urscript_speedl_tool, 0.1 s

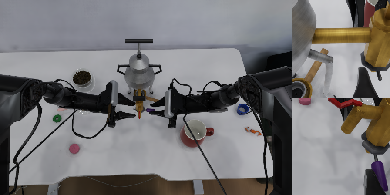R 33 724 359, -86 50 13, 4 -19 98, 22. L -46 717 352, 90 43 3, 3 0 -100, 38. Camera 850, 1 87 49, 100 -1 0

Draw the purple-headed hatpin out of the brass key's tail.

speedl(in_tool([-0.004, 0.001, 0.008, 0.00, 0.00, 0.00]), a=5) # right
rq_move(196) # right
speedl(in_tool([0.020, -0.005, 0.038, 0.00, 0.00, 0.00]), a=5) # left
rq_move(156) # left
